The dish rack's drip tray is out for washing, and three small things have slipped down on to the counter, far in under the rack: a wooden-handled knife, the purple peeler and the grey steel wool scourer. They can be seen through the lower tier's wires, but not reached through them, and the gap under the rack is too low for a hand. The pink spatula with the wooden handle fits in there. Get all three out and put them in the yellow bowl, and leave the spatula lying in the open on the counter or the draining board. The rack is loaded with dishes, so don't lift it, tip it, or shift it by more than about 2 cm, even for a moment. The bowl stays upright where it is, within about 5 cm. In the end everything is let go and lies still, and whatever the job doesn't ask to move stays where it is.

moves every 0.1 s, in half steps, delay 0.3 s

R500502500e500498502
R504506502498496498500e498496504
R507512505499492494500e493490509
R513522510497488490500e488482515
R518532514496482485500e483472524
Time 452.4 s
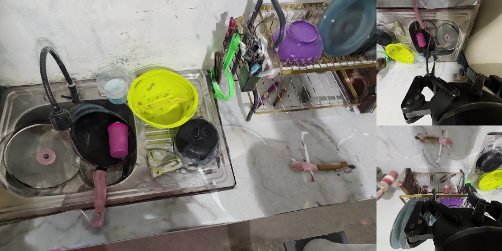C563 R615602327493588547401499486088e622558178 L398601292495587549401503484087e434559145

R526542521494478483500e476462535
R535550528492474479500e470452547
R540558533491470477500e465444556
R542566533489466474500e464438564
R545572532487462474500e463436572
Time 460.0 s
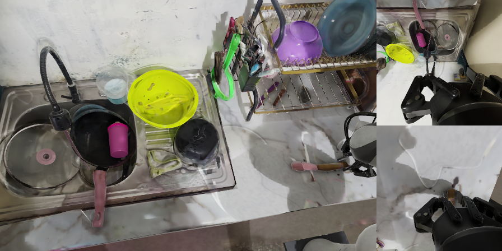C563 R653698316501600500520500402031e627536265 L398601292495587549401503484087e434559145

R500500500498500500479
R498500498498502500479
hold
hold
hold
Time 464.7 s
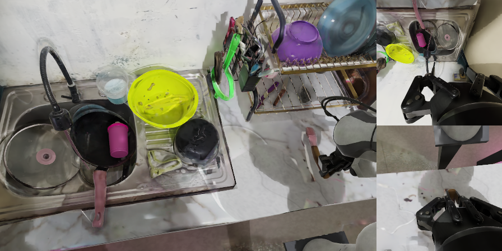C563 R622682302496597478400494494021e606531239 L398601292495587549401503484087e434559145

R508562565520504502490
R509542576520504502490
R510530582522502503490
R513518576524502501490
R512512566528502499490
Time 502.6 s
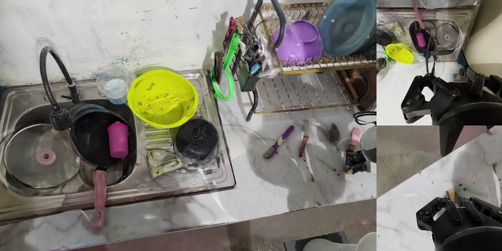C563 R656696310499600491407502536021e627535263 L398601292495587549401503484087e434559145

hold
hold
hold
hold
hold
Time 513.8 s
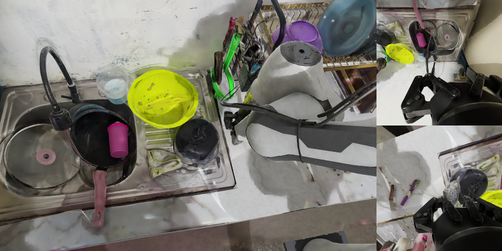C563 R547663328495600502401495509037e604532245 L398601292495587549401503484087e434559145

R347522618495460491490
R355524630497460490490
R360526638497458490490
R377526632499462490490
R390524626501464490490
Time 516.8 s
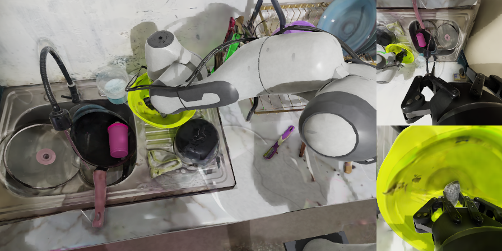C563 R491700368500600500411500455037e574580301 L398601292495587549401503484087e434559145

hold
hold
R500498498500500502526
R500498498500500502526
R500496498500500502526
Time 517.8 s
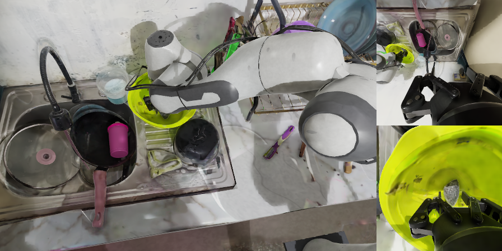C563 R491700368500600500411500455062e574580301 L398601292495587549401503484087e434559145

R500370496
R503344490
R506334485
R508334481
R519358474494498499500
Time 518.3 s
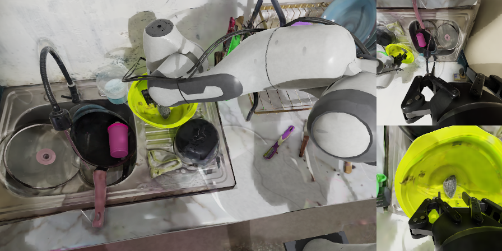C563 R490689370500600502410501455063e575575299 L398601292495587549401503484087e434559145

R526382467494500499500
R551428444494506501500
R574464420494512501500
R610494390496520500491
R630506371498528502491
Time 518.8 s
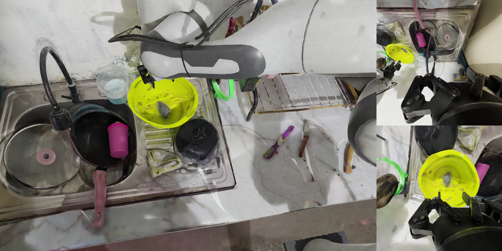C563 R491660369501600502409502458063e579562291 L398601292495587549401503484087e434559145

R648510359500532502489
R661510354502536502500
R672508362504538500494
R679508371506540501500
R685508385508540501500
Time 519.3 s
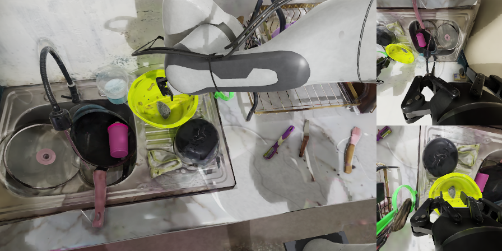C563 R508659353502600499405501470052e589547279 L398601292495587549401503484087e434559145

R689510400508542501500
R692510414508542501500
R692512425508540503500
R690520442509538505500
R690528459511536505500
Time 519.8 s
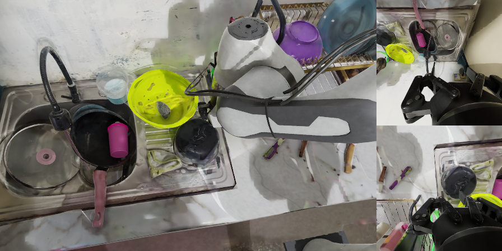C563 R538661333504600499400504494048e601534256 L398601292495587549401503484087e434559145

R688542480513530506500
R686556496513526508500
R682556510515522508500
R681552520515520506500
R674544523516518504500
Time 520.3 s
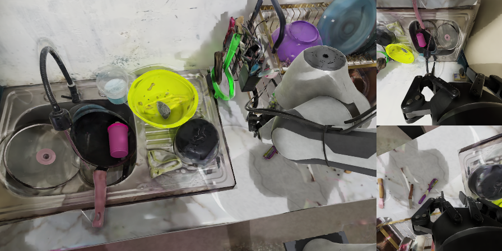C563 R573666326504600502402503518048e609531238 L398601292495587549401503484087e434559145

R668540526514518502500
R644538523512514501500
R624538521510512501500
R591536515508506501500
R569532512506504499500
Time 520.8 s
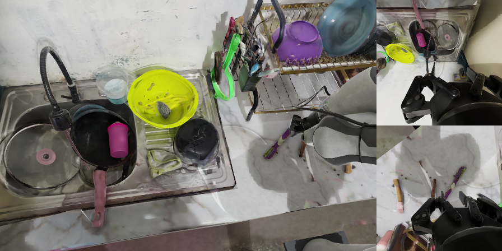C563 R607673330502599510406498534048e612531239 L398601292495587549401503484087e434559145

R541524507
R522518505
R512512503
R507510505
R508510503
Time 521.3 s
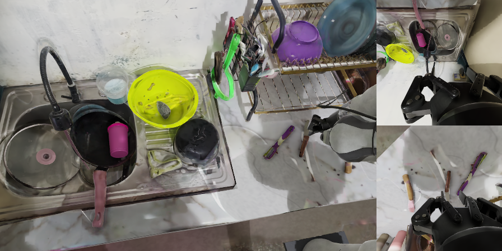C563 R621677333502599514409497540048e614531245 L398601292495587549401503484087e434559145

R508510503
R508510501
R506508499
R504506498
hold
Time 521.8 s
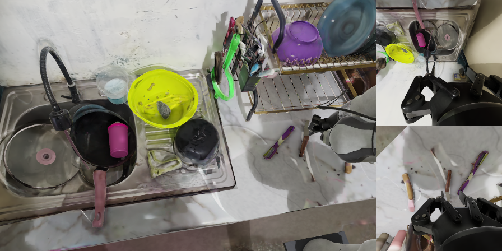C563 R622677333503599515408497540048e615531246 L398601292495587549401503484087e434559145

hold
hold
hold
R497526506490500503500
R495552511481500504500
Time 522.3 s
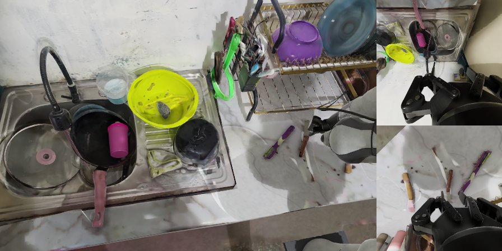C563 R623679333503599515408497539048e615531248 L398601292495587549401503484087e434559145

R494562515477500503500
R494568519477500503500
R493564521479500504500
R494556517481500504500
R494546515484500502500
R495536511488500503500
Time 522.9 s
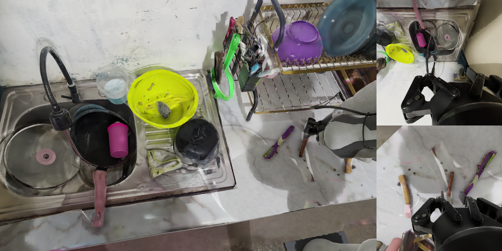C563 R622686334501600508408498539048e616533257 L398601292495587549401503484087e434559145

R495528509492502501500
R497524508494502501500
R497520506
R497520508
R497520510
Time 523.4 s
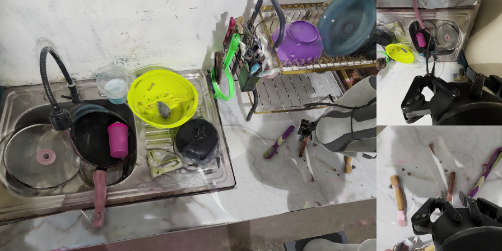C563 R622694335500600501408499538048e618536269 L398601292495587549401503484087e434559145

R497516510
R497510512
R497504512
R497500512
R497500512
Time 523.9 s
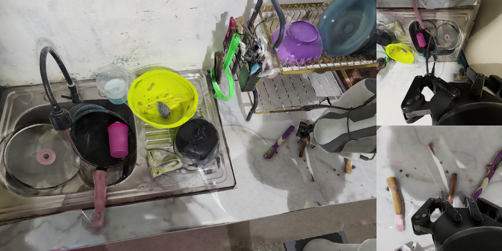C563 R622697335499600500408500539048e619538272 L398601292495587549401503484087e434559145

R497500510
R495500507
R496500503
R496500502
hold
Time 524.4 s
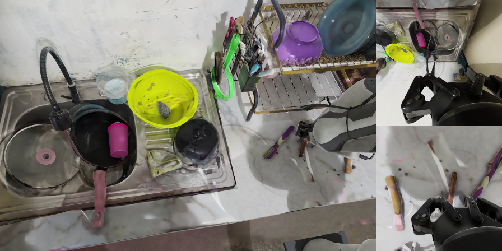C563 R622698336499600500408499539048e619538273 L398601292495587549401503484087e434559145

hold
hold
hold
hold
hold
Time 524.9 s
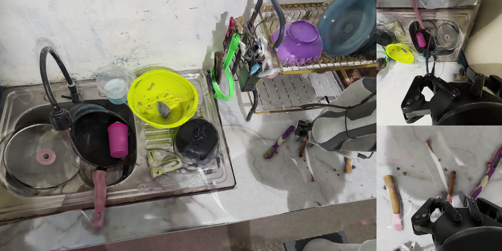C563 R621698336500600500408499539048e619539274 L398601292495587549401503484087e434559145

R500498498498500500460
R500498498498500500460
R500498498500500500460
R500498500500498500464
R500498500500498500473
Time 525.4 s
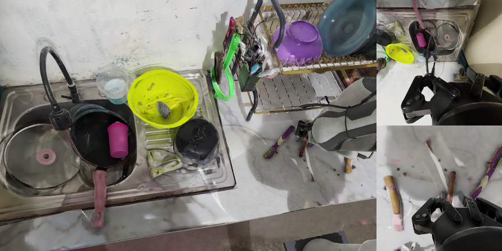C563 R621698336500600500408500539045e619539274 L398601292495587549401503484087e434559145

R500498500500498500482
R500498500500500500482
R500498500500500500482
hold
hold
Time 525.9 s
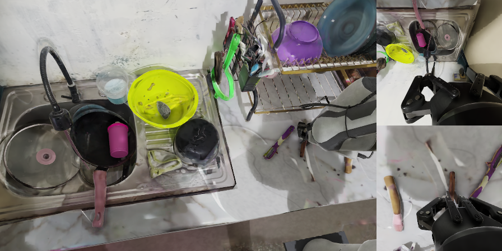C563 R621698336500600500408500539018e618538273 L398601292495587549401503484087e434559145

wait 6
R500464498
R500430496
R497396488500500498490
R492374479
R459380469
R428396459
R379424449503500504490
R345446445503502506490
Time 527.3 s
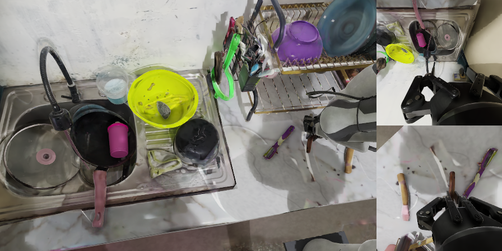C563 R622685336501600498408502539018e616534261 L398601292495587549401503484087e434559145

R325462445501502508490
R321472446501502506490
R324474453499502506490
R326474459
R323474479498498504490
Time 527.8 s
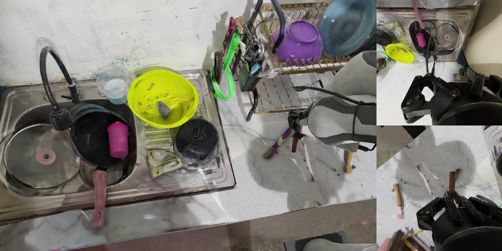C563 R597671330499600499407500537018e611531242 L398601292495587549401503484087e434559145

R319472498498492504490
R316478526496484503490
R313488546493478505490
R315502566493472505490
R313512580492470503490
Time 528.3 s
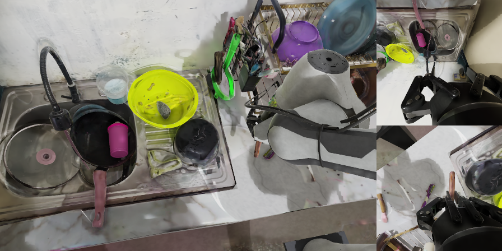C563 R564665324499600501405499533018e607531238 L398601292495587549401503484087e434559145

R316522593492468503490
R316528603492468503490
R321532617492466501490
R326536626494468501490
R335538629494470501490
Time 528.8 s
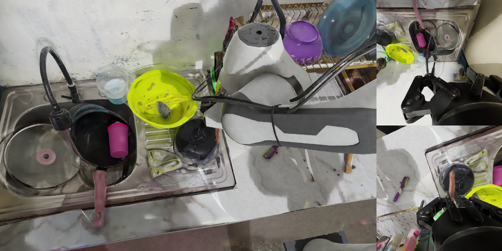C563 R532660334499600502401499512018e600535257 L398601292495587549401503484087e434559145

R345540628494470499490
R368544611494474499490
R388548595496476502490
R419576567496482502490
R446602546496488502490
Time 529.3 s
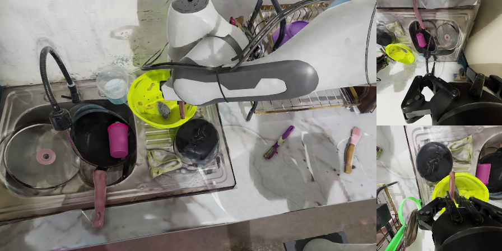C563 R504662354500600501400500492018e590549283 L398601292495587549401503484087e434559145

R466622528496492502490
R476630519498494504490
R476612515499494506490
R476594515501494506490
R476570513503496506490
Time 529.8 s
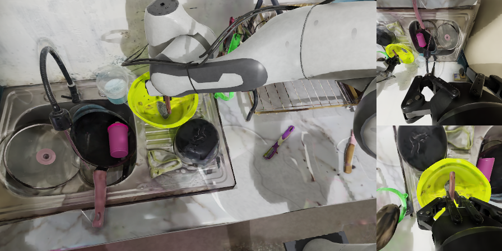C563 R495676363502600499401502485018e580564294 L398601292495587549401503484087e434559145

R476556513503496506490
R476536513503496506490
R478524511503496506490
R478516511503498506490
R480512512501498506490
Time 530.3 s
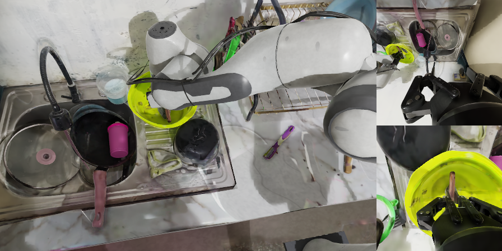C563 R495691363502600498401502484018e577571298 L398601292495587549401503484087e434559145

R480512512501498506490
R483514510501498506490
R485514508
R489512505
R494506501
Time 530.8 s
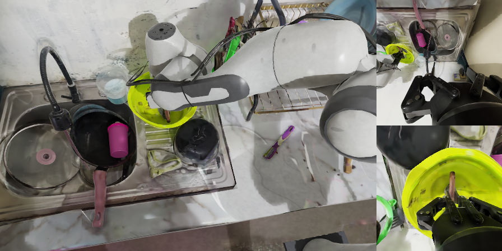C563 R494692364502600499401501484018e576572298 L398601292495587549401503484087e434559145

hold
R498496500
R500494500
R500496498
R502498496
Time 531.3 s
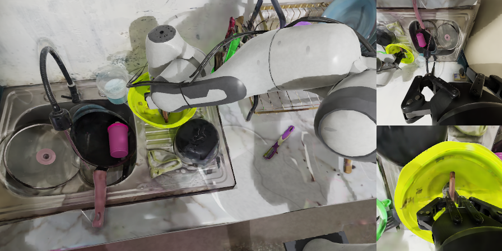C563 R492694365500600500402500483018e576574299 L398601292495587549401503484087e434559145

R502498496
R502498496
R502498496
R502498496
R502498496
R502498496500500500530
R502496496500500498530
R502496496500500498530
R504494497500500498521
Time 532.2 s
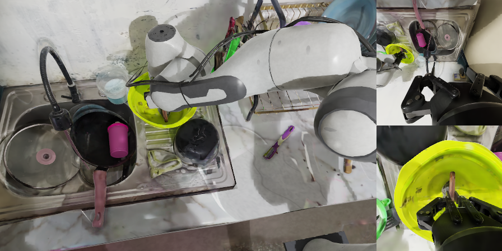C563 R492693365499600500402499483018e576574299 L398601292495587549401503484087e434559145

R504494498500500498513
R504492498
R504450498
R504406498
R506364497
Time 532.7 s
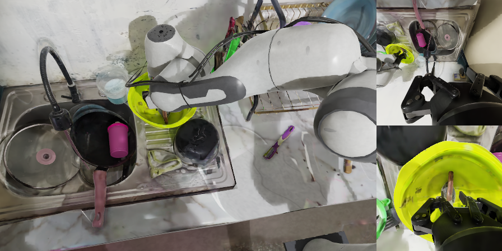C563 R491693365499600500402499482048e576574299 L398601292495587549401503484087e434559145

R509338495
R512338487
R516352484498502498500
R541394465498508498500
R563432449498514498500
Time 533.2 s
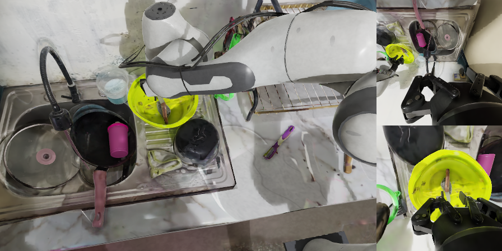C563 R491675366499600501401499483048e578566295 L398601292495587549401503484087e434559145

R603474418498526498500
R634500391498536496500
R656510374500544496500
R672512364504546497500
R683512367506548497500
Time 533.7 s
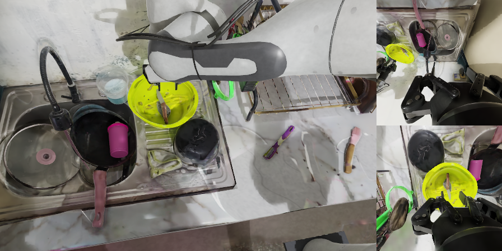C563 R497657360499600499401499489048e584553285 L398601292495587549401503484087e434559145

R693510372508550497500
R701512387509550495500
R706512400509550495500
R706516416510552497500
R704520428510552497500
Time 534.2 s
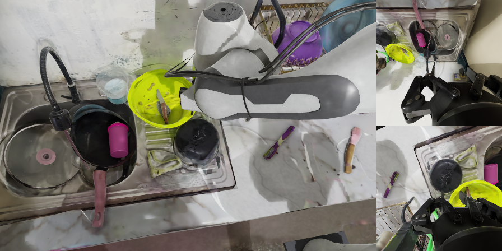C563 R525660339500600497401501516048e597538265 L398601292495587549401503484087e434559145

R705540452512552499500
R703562472512550501500
R694572497512548503500
R681574516512546503500
R654564525512538503500
